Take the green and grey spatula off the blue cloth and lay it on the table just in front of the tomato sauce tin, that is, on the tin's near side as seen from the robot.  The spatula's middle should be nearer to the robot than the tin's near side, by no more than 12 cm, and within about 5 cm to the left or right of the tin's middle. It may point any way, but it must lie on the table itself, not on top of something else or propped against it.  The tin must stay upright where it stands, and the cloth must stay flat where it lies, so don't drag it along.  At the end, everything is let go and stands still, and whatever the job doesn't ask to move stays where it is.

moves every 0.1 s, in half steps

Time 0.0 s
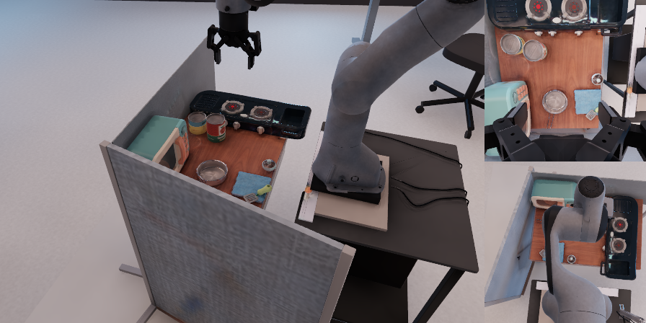C542 R498630488500600501595500470085e612549450

R506522480502508498460
R514544460503518495460
R509536467503512497462
R508530472502512500472
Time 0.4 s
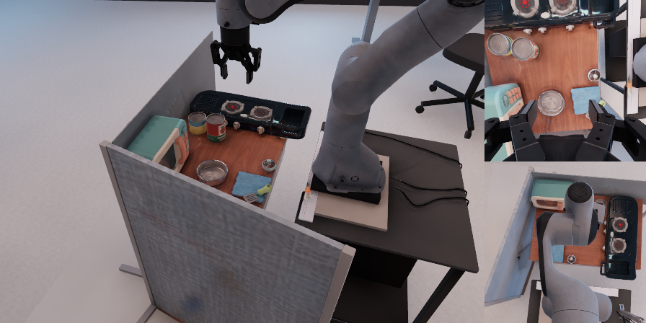C542 R500636482503600503592499461058e613550449

R511534467502518498481
R516554453503518495490
R512554452506520499500
R513548456503520497500
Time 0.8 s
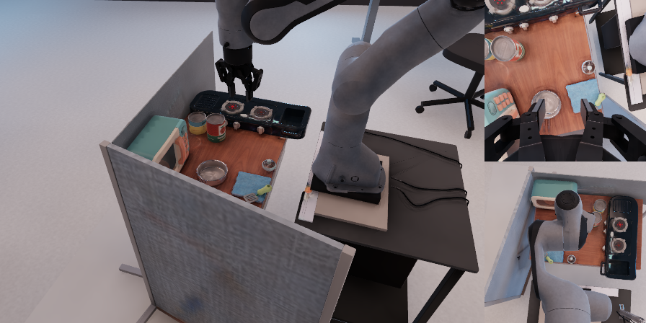C542 R504646473506600504585497448044e613550447

R515550456503520497500
R515554454503520497500
R513554454503520497500
R513554454503520495500
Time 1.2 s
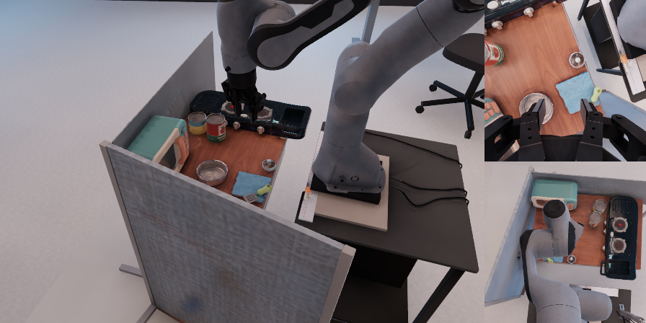C542 R507657464510599506576496435044e612550446

R511554455503520495500
R513556456503520495500
R513554456503520497500
R513554456503520497500
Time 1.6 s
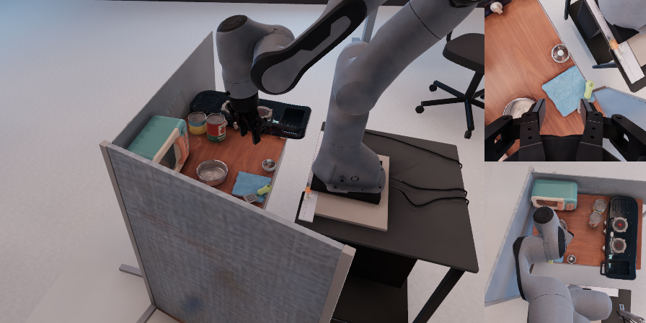C542 R510668455514599507565496424044e605547446

R513556456503520495500
R513558458503520495500
R512558463503520497500
R511552467503518497500
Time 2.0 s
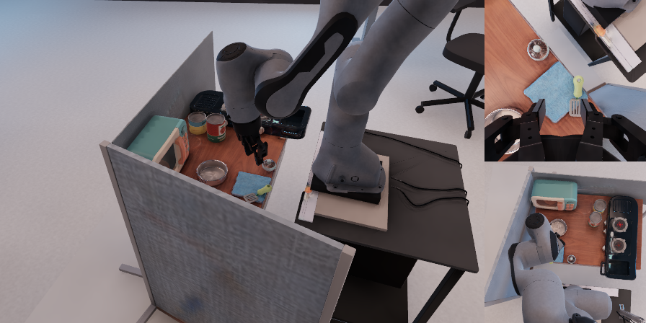C542 R514680447518598507553496415044e595544447

R511544473502514498500
R506532478502510498500
R503526487
R504524491
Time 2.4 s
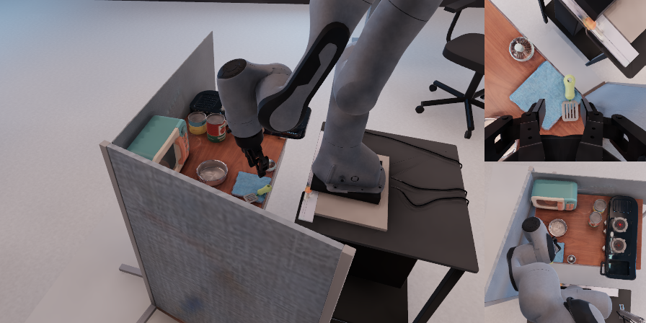C542 R515687443520598507548496412044e587542447

R503522493
R503518497
R501514496
R501514496
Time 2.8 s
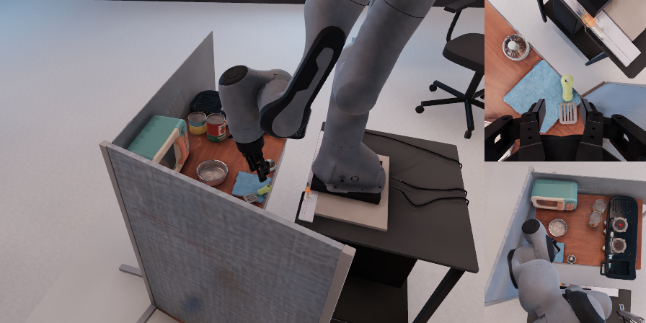C542 R516690442520598507548496412044e582542448

R501516496
R503516497
R502510500e490500494
R500504500
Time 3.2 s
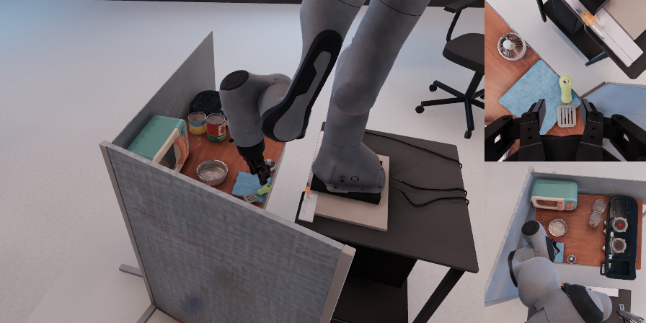C542 R517692442520598507548496412044e579541448

hold
hold
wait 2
R505518497
R509536496500498500500
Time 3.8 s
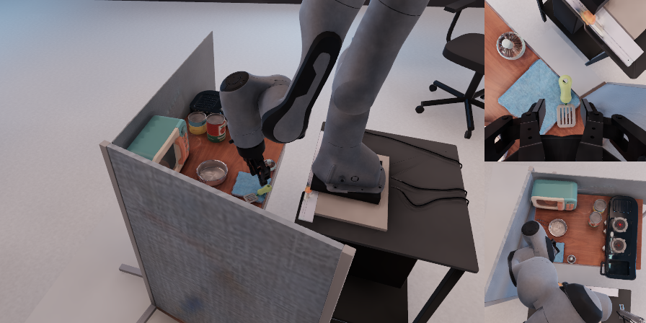C542 R517694441520598507549496413044e577542448

R508534498
R502528502500498500500
R500522502
R505528497
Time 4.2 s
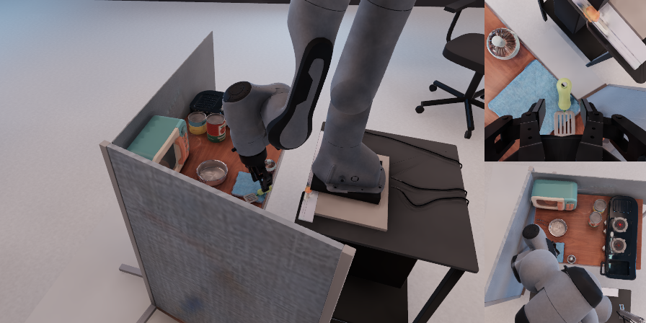C542 R518700441520598507550496413044e568542450

R504524499498498498500
R500510500
R500508500
R502512498
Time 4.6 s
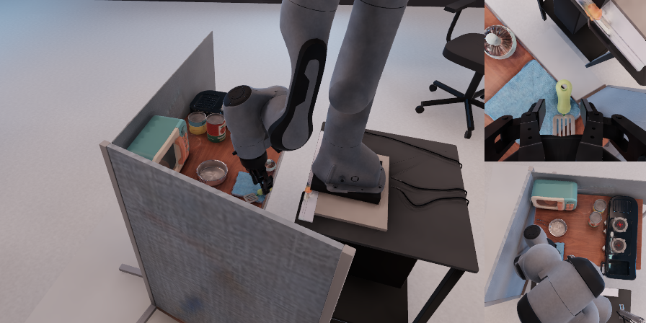C542 R519702441520598507551496414044e562542453

R504518499
R502518500
R502514500
R500508500
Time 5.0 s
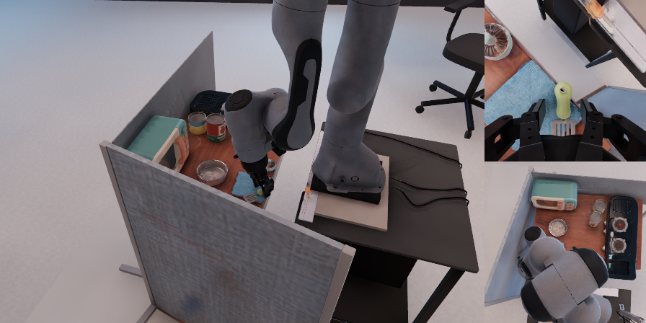C542 R519705441521598507551495414044e557543456

hold
hold
hold
hold
R500500498500502500460
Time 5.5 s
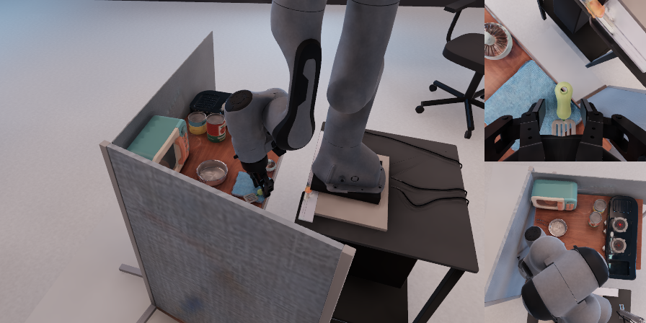C542 R519705442520598507550496414042e556543457

R500500498500502500460
R500500498500500500460
R502500500500500500469
R502500500500500500478
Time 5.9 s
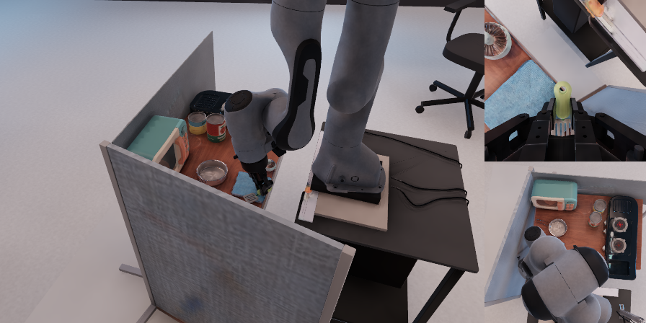C542 R519705441520598507550496414017e557543456

R500500500500500500483
R500480502500500500483
R501460504500500500483
R496434521502504502490
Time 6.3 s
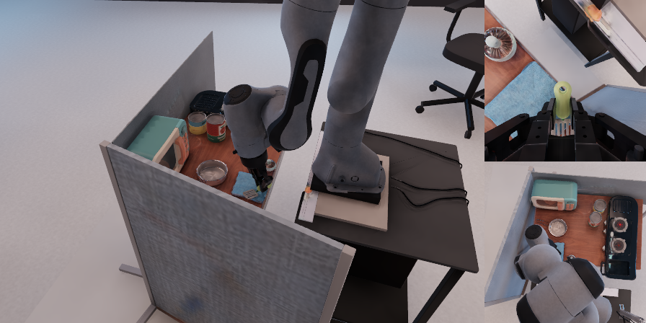C542 R519702442521598506550495413017e563542452

R495426532502510502490
R489446554498514498490
R487468564498516498490
R487484562498516498490
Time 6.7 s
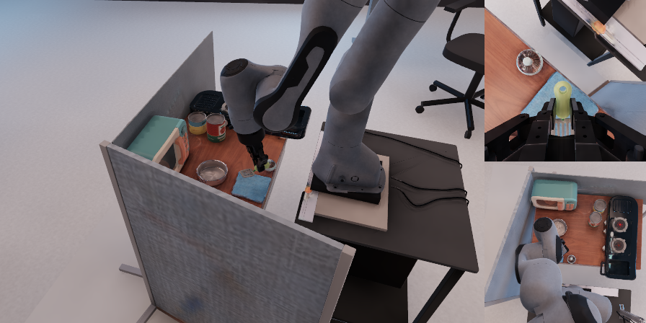C542 R517690453521598504539495408017e582542446

R485488563500516500490
R485492563502516500490
R486498567500516500490
R483500565500516498490
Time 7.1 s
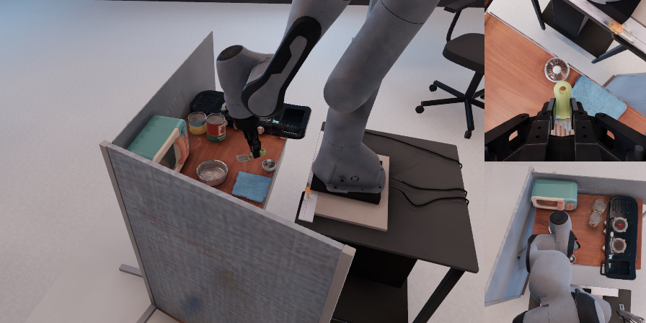C542 R514689465521598502528496404017e579542447

R481500565500516500490
R481498565500516500490
R483500565500516500490
R483500565500516500490
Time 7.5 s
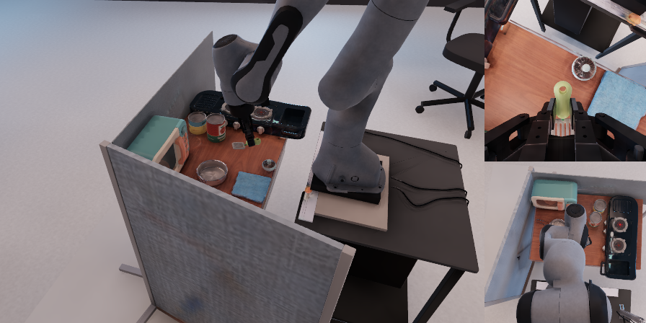C542 R511689481521598499514496401017e571541453

R481502565500516500490
R483508561500514500490
R485512552500512500490
R489512543500512500490
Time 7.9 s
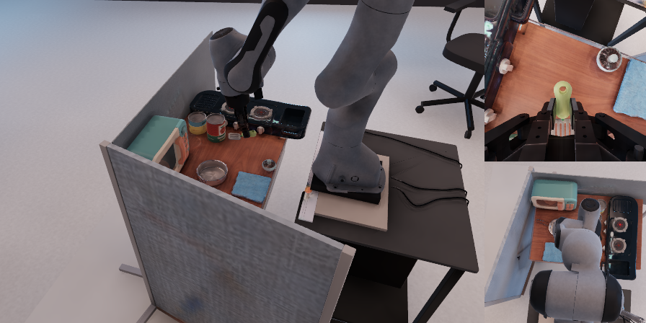C542 R508691493521598496503495400017e564541462

R491508535502510500490
R493512522
R495518513
R498518511
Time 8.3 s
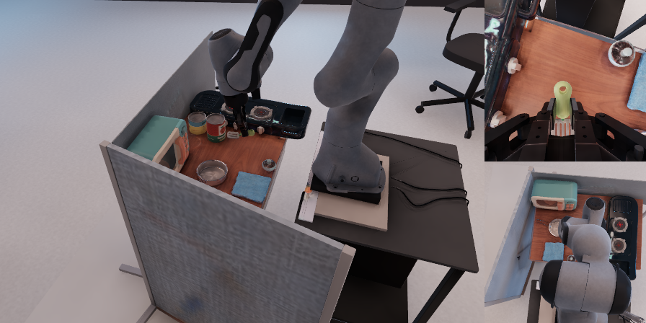C542 R507694497521598496500496400017e560542468

R496514511
R496510509
R495512507
R498512511
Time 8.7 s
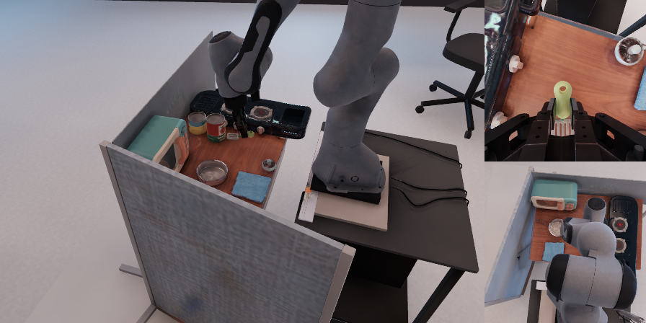C542 R506697498521598496500496400017e558543472

R498510511
R497504507
hold
hold
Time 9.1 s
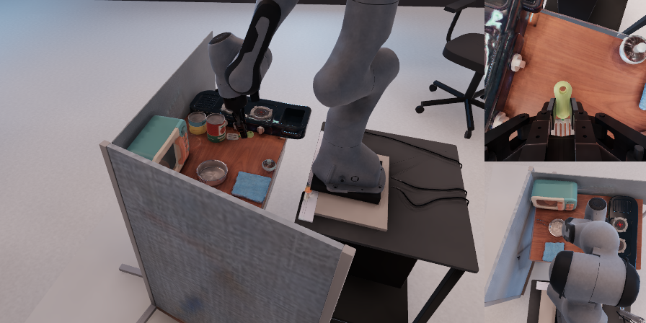C542 R506698499521598496500496400017e557544474

hold
hold
R500514500
R500528500
R498534500
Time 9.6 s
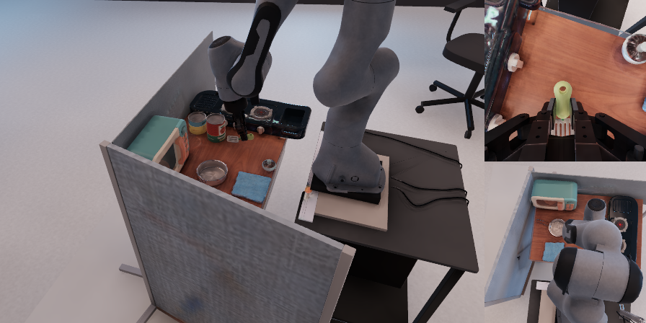C542 R506701499521598496500496400017e555544477

R497524503
R497512503
R498512500
R500516500
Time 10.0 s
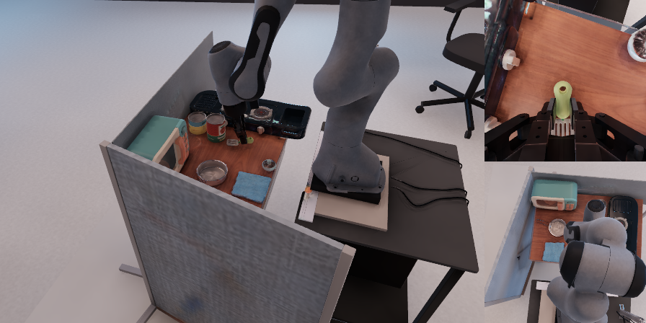C542 R506704499521598496500496400017e552546481

R500518502
R498516502
R498512500
R498506500
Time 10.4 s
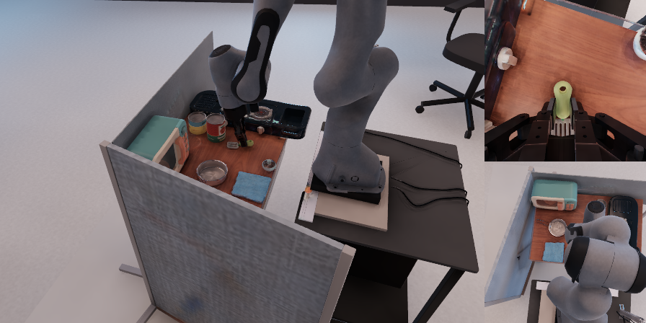C542 R506707499521598496500496400017e550548484

hold
hold
hold
R500500500500498500533
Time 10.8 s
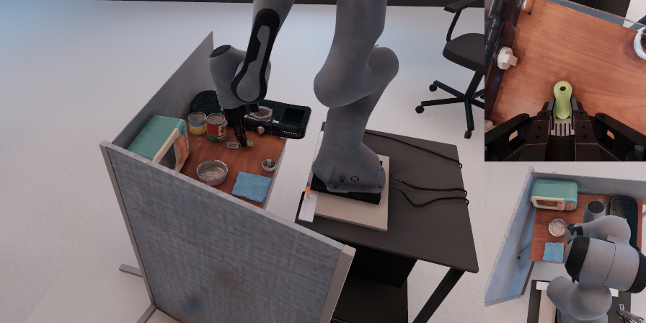C542 R506707499521598496500496400017e551548484

R500500500500498500533
R500474500500500500532
R500448500500500500523
R502416500500498498515
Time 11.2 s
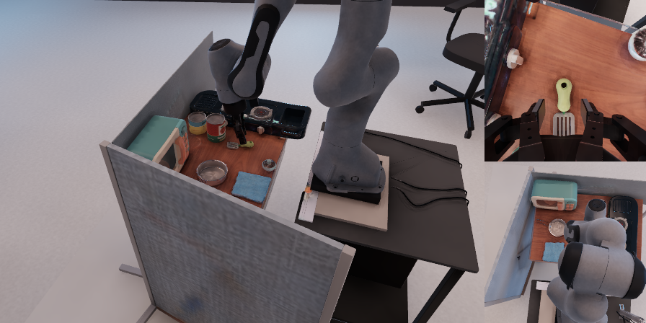C542 R505703500521598496500496400044e553546480

R503408495500500498506
R503414495
R503424497
R505460497
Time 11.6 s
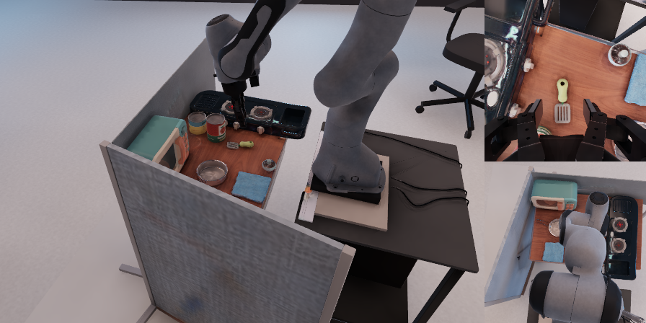C542 R506684500521598497500497400050e566541460

R502490498
R502508498
R500504500
hold
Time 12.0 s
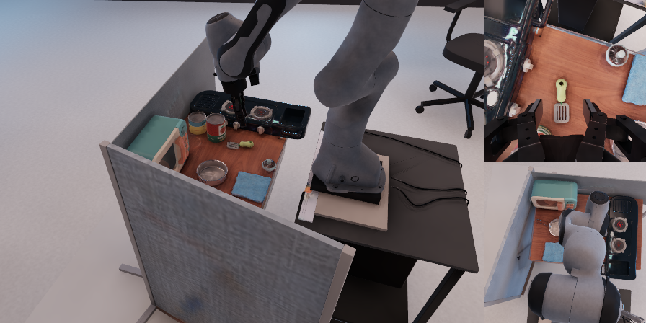C542 R506683499521598496500496400050e567541459

hold
hold
hold
hold
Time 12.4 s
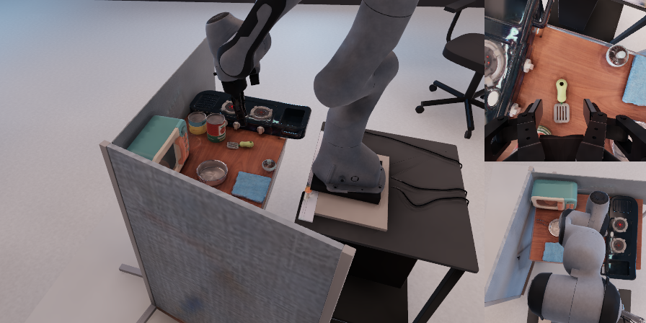C542 R506683499521598496500496400050e567541459

hold
hold
hold
hold
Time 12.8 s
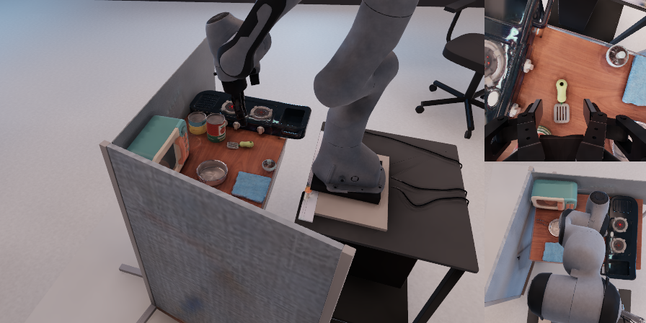C542 R506683499521598496500496400050e567541459

hold
hold
hold
hold
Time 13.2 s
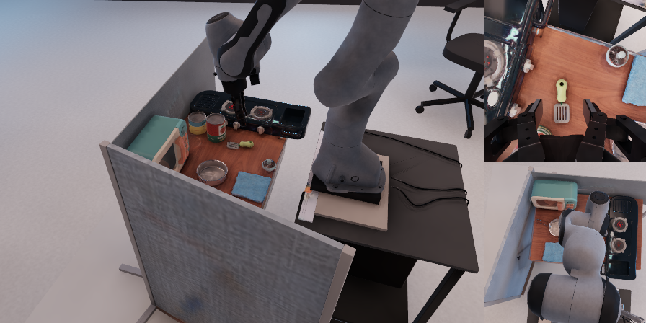C542 R506683499521598496500496400050e567541459

done
